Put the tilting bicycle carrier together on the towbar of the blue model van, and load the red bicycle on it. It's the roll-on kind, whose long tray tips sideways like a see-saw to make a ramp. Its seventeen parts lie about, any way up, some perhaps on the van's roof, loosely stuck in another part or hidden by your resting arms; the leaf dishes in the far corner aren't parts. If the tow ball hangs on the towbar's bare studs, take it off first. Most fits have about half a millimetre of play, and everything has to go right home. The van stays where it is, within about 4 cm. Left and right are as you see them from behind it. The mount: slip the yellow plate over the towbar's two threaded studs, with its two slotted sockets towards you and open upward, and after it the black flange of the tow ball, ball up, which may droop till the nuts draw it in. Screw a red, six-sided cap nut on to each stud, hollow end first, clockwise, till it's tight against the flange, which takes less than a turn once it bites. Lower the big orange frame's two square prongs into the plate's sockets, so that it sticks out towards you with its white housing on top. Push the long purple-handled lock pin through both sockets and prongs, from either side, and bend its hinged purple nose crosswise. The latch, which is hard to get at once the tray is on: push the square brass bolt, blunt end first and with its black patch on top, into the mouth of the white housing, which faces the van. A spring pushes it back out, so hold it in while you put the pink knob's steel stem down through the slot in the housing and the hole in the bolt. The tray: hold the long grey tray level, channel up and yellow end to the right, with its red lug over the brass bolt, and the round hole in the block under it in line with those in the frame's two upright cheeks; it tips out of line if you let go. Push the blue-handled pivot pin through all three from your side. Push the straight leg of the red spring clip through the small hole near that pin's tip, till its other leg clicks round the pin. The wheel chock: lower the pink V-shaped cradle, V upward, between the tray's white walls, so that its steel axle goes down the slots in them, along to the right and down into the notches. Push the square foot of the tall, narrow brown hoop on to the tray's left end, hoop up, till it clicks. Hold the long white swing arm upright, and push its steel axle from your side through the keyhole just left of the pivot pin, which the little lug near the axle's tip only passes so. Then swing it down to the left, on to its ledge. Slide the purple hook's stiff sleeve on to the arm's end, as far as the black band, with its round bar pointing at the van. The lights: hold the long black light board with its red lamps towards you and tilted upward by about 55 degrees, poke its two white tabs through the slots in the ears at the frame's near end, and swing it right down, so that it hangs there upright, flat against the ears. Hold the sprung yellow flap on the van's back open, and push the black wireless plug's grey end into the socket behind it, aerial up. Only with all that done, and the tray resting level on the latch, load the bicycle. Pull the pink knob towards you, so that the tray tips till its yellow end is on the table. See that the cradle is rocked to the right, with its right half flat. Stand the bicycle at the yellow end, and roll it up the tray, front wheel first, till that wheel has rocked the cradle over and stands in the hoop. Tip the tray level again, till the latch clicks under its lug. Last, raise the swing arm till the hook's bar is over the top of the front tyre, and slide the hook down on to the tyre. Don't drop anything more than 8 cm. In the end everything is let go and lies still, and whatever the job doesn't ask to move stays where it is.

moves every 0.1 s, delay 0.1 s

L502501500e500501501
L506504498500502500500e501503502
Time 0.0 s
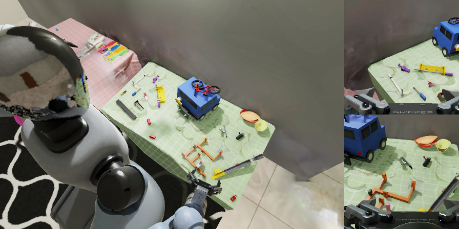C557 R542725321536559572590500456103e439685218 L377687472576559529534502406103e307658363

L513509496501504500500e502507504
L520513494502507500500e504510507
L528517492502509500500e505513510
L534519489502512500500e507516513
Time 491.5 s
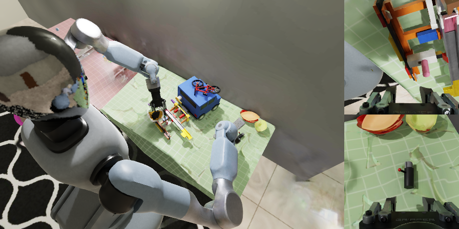C557 R592767384539586532560502420041e543684273 L487750402520576438595500531037e403634440

R503505498
R502505498
R502506498
R502504498e504493502
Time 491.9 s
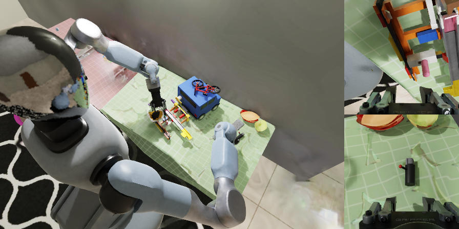C557 R592768384540586531560501420041e544681274 L487750402520576438595500531037e403634440

R501502499e505493502
R503499500
R502499500
hold
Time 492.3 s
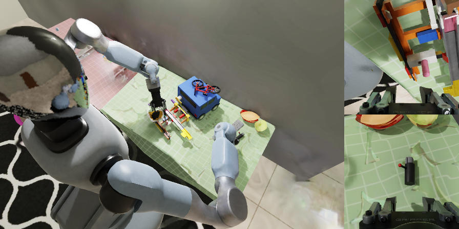C557 R592769384540586531560501420041e545680275 L487750402520576438595500531037e403634440

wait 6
R510504506
R517507512500501501500
R515505509
R513505506
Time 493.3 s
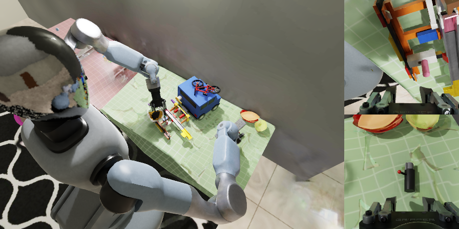C557 R597771387539587531559502420041e546680279 L487750402520576438595500531037e403634440

R511507506e505492514
R507506505e506490511
R507505502
R504507503
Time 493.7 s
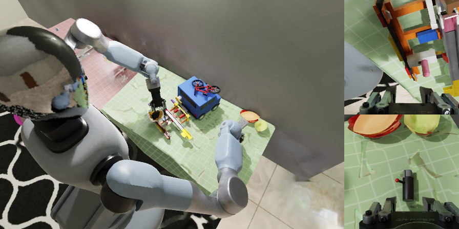C557 R601773389539587531559501420041e547679283 L487750402520576438595500531037e403634440

R502507503
R502504502
R502503501e504492505
R502504502e505491507
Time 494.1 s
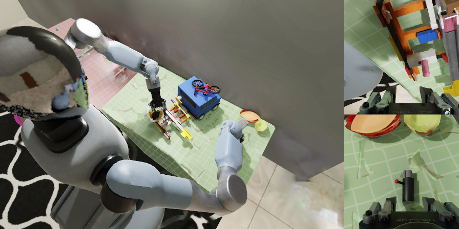C557 R601775390539587531559502419041e547678285 L487750402520576438595500531037e403634440

R503504501
R503506501
R501505502
R501502501
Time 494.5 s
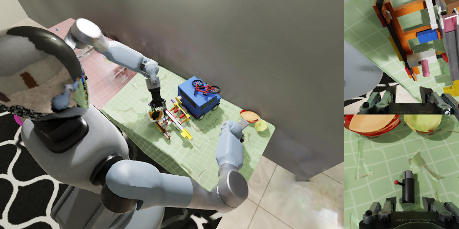C557 R602777390539587530559501420041e547677286 L487750402520576438595500531037e403634440

hold
hold
hold
hold
R499500501500500500460
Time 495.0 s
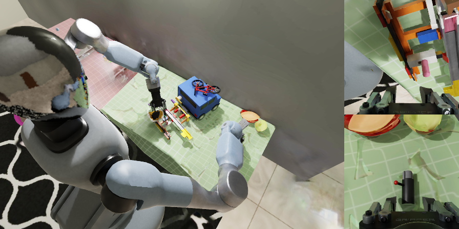C557 R602777390539587530559501420041e547677287 L487750402520576438595500531037e403634440

R500500500500501500460
R500500500500501500471
R499500500500500500481
R500500500500500500481
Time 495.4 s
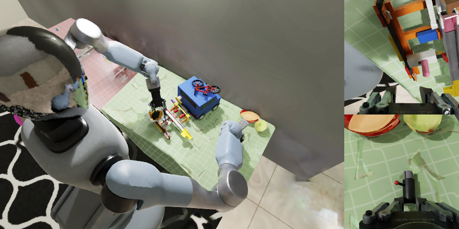C557 R602777390540587530559501419019e547677287 L487750402520576438595500531037e402633440

R500500500500500500481
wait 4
R500493500 L506492512503496497463
R500486500 L512484524506492495463
R500482501 L513480529507491494475
R490479501503500502490 L516486527507492494495
